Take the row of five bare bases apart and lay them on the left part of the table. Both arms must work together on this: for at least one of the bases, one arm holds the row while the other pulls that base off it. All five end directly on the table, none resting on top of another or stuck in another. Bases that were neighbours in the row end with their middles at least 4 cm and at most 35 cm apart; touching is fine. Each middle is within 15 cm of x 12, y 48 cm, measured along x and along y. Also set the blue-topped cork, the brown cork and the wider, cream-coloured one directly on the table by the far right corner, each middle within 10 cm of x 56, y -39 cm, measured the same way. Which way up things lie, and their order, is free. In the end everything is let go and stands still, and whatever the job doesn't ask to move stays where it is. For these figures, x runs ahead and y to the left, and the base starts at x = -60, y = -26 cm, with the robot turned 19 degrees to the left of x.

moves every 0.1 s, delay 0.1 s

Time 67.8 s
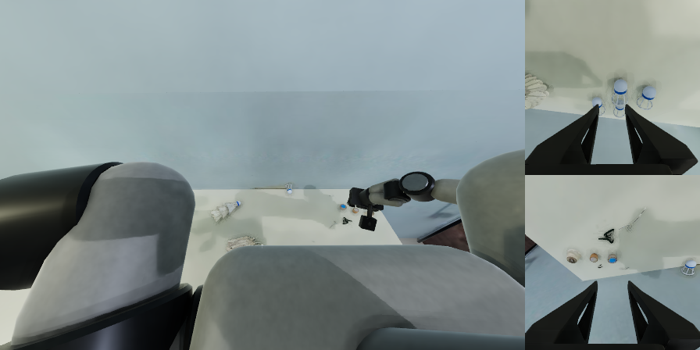C545 R594632339509593536404500526047e619529261 L406648328486591539406501465040e407534259

L560477520499505500500
L565491521499504500500
L570499522499504499500
L573500523499505498500
L571498525500505499500
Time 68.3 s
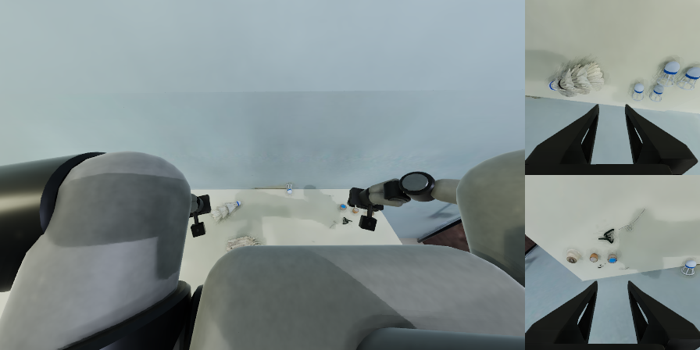C545 R594632339509593536404500526047e619529261 L435640339487591539404499472040e408536262

L572496526501505499500
L573496525500505498500e514546523
L572497525500505499500e520548525
L572500521500505499500
L573504517498506499500
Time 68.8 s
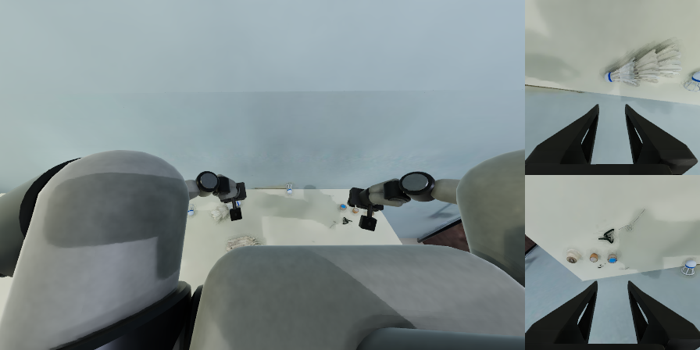C545 R594632339509593536404500526047e619529261 L469638353491591541402500479040e416555275

L570500522499505499500
L571497525501505499500
L572499523501506500500
L571503521500506500500
L570510521500506500500
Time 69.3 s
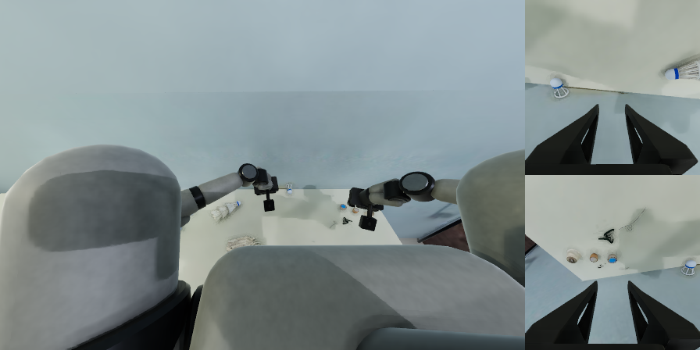C545 R594632339509593536404500526047e619529261 L503640365495591541401501486040e437572290

L568515521500506500500
L561520516499506500505
L553521513500506499505
L536516509501504499500e540503507
L523511505
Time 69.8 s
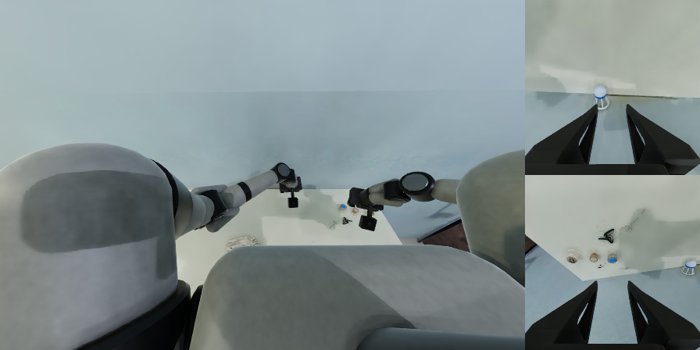C545 R594632339509593536404500527047e619529261 L530651374497591541400500494044e464577300

L512506502
L504503498
hold
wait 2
L500505501
L500509503
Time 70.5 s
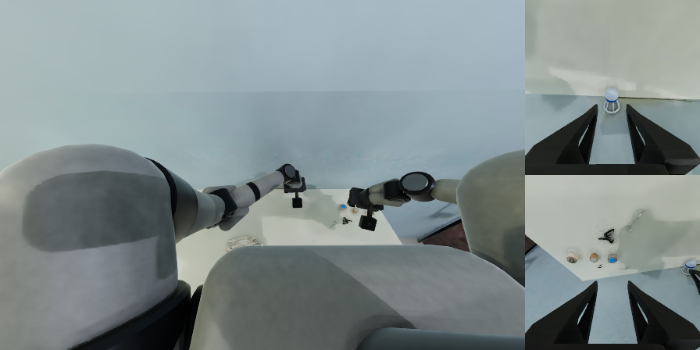C545 R594632339509593536404500526047e619529261 L534653376498591541400501494044e471577301

L501514505499499500495
L502516507499498500495
L504513505500499500495
L505508504
L503504502500500499495
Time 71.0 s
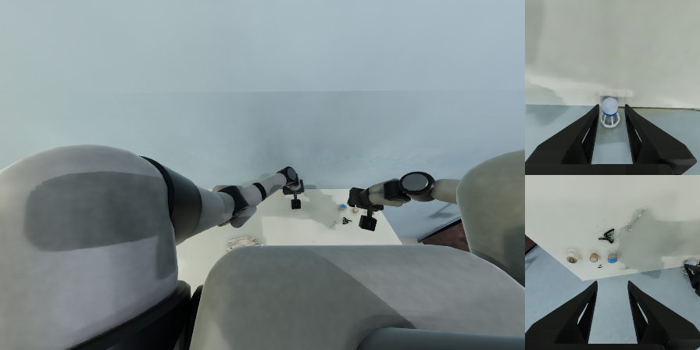C545 R594632339509593536404500526047e619529261 L534660378497591541400499493039e477576302

L501502501500500499495
L501500501500500499492
L500500501500500500492
L500500501501500500492
L501499501501500500492
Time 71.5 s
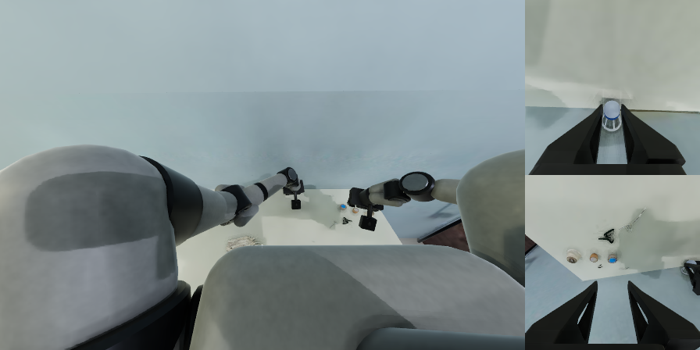C545 R594632339509593536404500526047e619529261 L534661378497591540400500493028e479576302

L501499500500500500492
L500500500500500500492
L500494498500500500492
L501486497500501500495
L499473494500501500495
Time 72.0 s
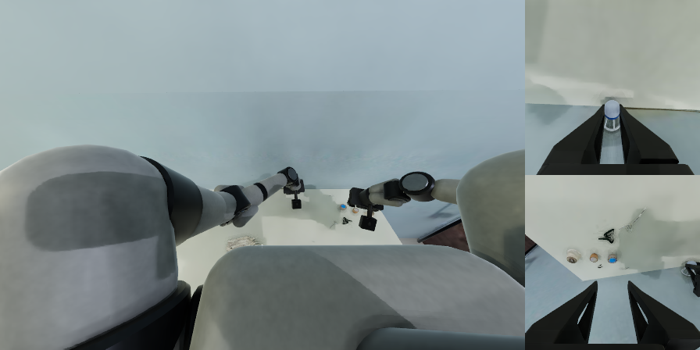C545 R594632339509593536404500526047e619529261 L535659378498591541400501493021e477576302

L494465492500500501506
L484462496
L477465498
L477477499
L482486500
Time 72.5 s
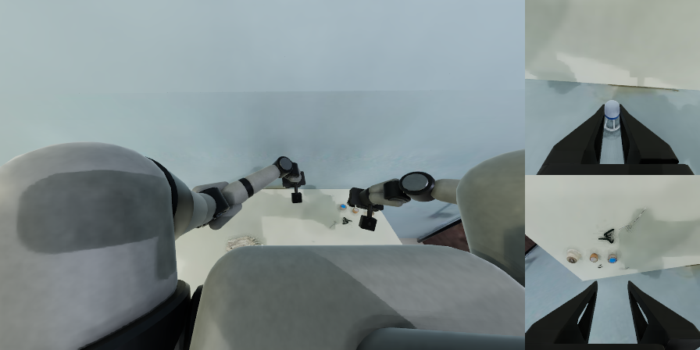C545 R594632339509593536404500526047e619529261 L531643376499591541400502493021e464576301

L491493500
L496496501
L499497501
L499498501
L499498501
L499498501
L499498501
L499498501
L499498500
hold
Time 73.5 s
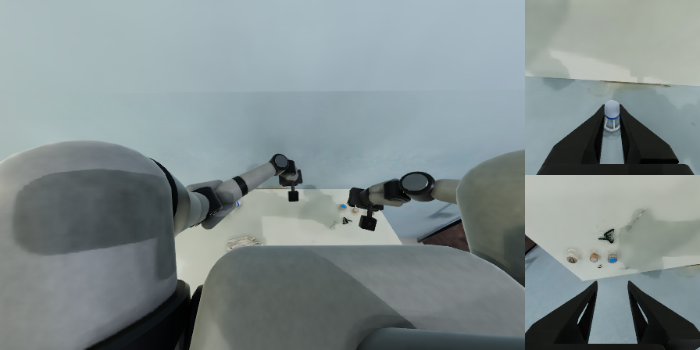C545 R594632339509593536404500526047e619529261 L528640375498591541400501493021e460575301

hold
hold
L492499496
L485498493
L468500485500498501500
L456502477499497501500
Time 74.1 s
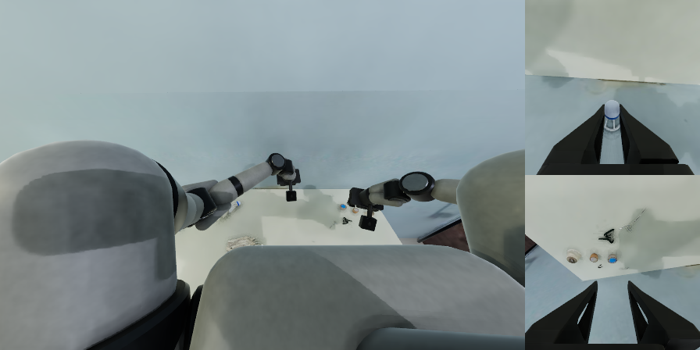C545 R594632339509593536404500527047e619529261 L524638374498591542400501493021e455575299

L443505469499496501500
L434507466499495502500
L431508464498495502500
L432507464498496501500
L434506464499496500500
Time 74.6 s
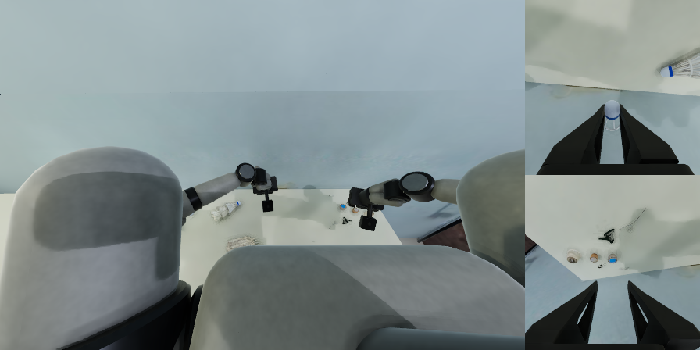C545 R594632339509593536404500526047e619529261 L496637360495591542401500486021e430569285

L433505465499495500500
L432505466499495501500
L432503467499495501500e470458464
L434502466499496501500
L434504464499496500500
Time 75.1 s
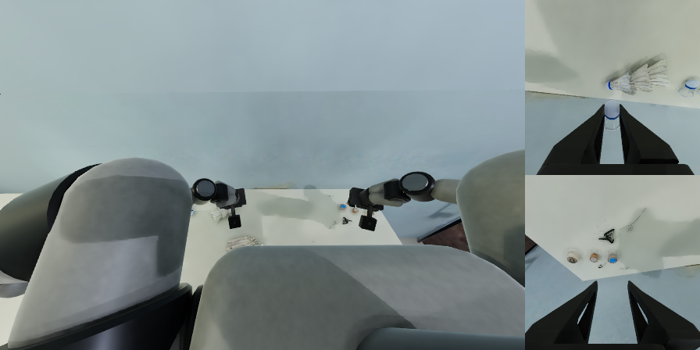C545 R594632339509593536404500526047e619529261 L463638344492591541402501480021e411551267

L434505463499496500500
L434504462499496501500
L435503463499496501500
L435502464499496501500
L433502465499496501500
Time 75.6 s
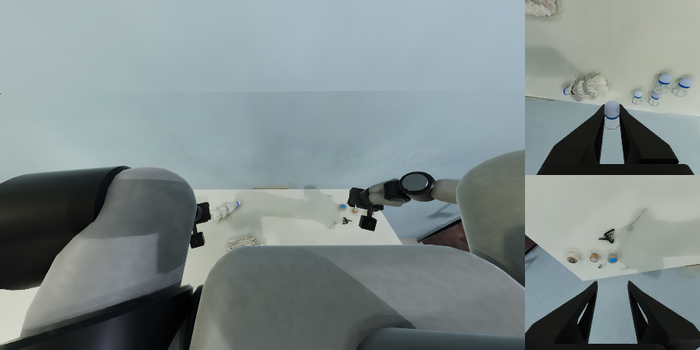C545 R594632339509593536404500526047e619529261 L432638327491591541404502473021e407528257

L432502464499496502500
L436510465499496501500
L438518465499495501500
L453535471499496500500
L469548477499496499500
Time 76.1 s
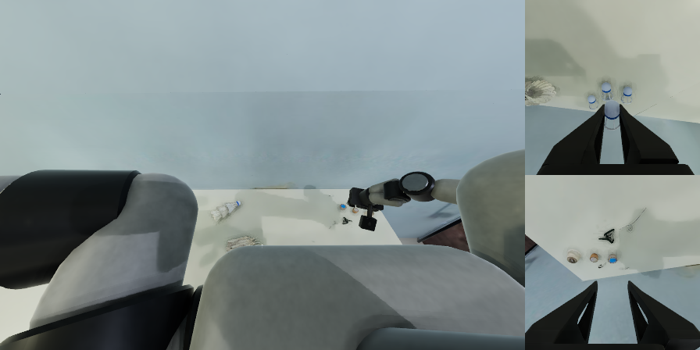C545 R594632339509593536404500526047e619529261 L399643312485591539406500465021e408521254

L490546488
L502536495
L503523499
L501515501
L501509499
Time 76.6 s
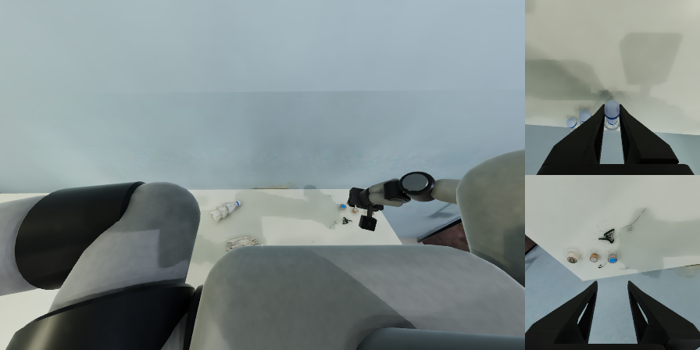C545 R594632339509593536404500526047e619529261 L393659307485591538408500462021e406534256

L502504499
hold
hold
hold
L500500499500501500521
L500500499500501500521
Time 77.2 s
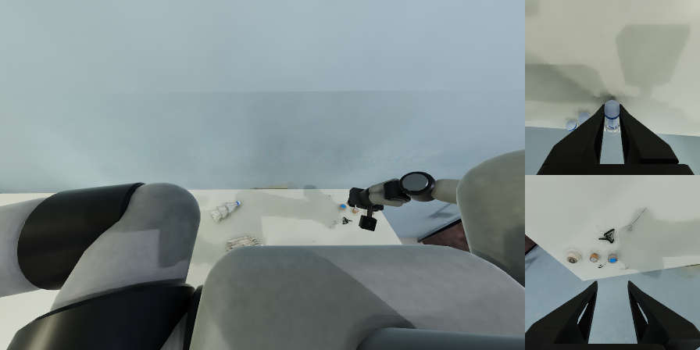C545 R594632339509593536404500526047e619529261 L394661307485591538407500462025e406535256

L500493499500500500513
L501487499
L501473498
L500462499499500500500
L502452489
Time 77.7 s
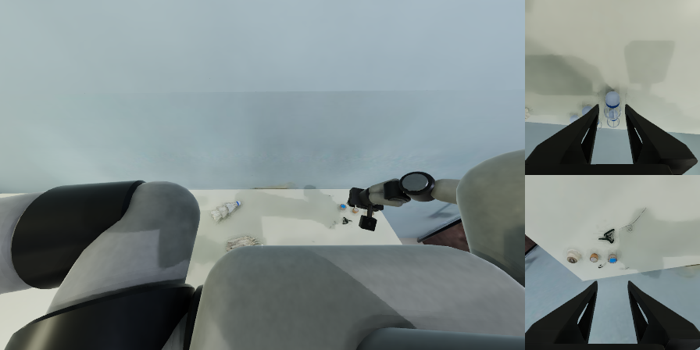C545 R594632339509593536404500526047e619529261 L394654306485592537407500463040e407529255

L506448479499500500500
L508458472498499499500
L506467474
L506478480
L505486485499500500500
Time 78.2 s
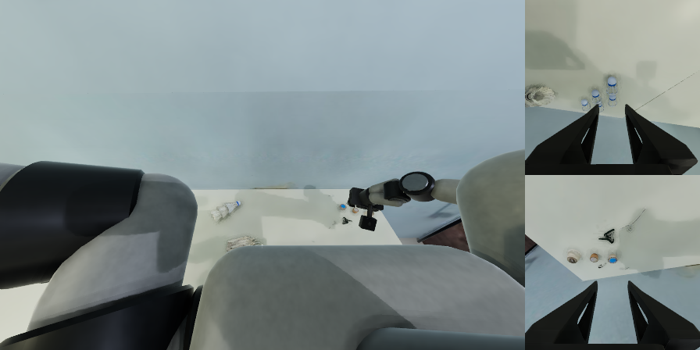C545 R594632339509593536404500526047e619529261 L398635295486593535407500462040e413508251

L502492496
L502497499
L502500499
L502500499
L502500499
L502500499
L502500499
L502500499
hold
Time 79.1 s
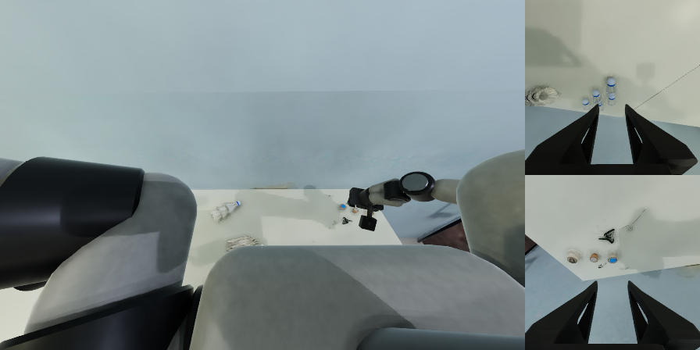C545 R594632339509593536404500526047e619529261 L399632293486593535407500462040e415505250

hold
hold
hold
hold
hold
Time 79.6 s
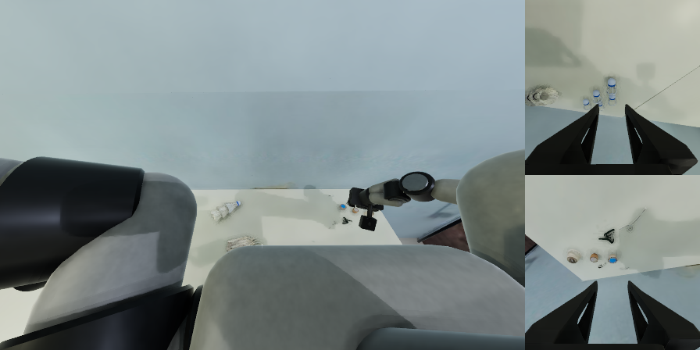C545 R594632339509593536404500526047e619529261 L399632293486593535407500463040e415505250

hold
hold
hold
hold
hold
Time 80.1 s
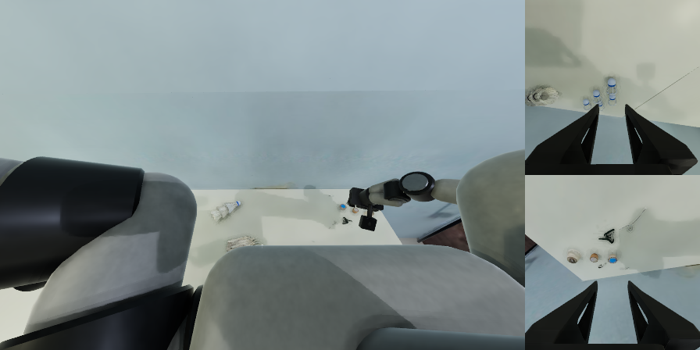C545 R594632339509593536404500527047e619529261 L399632293486593535407500463040e415505250

hold
hold
hold
hold
hold
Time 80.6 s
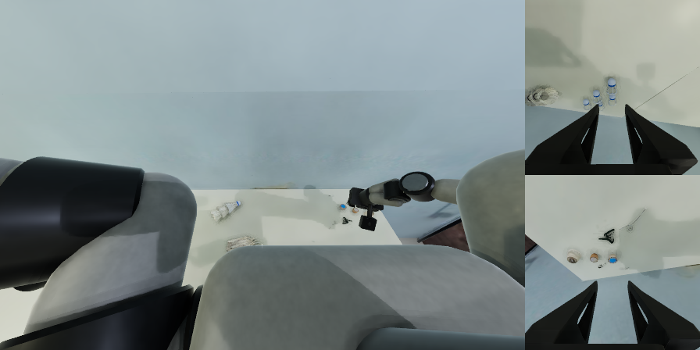C545 R594632339509593536404500527047e619529261 L399632293486593535407500463040e415505250

done
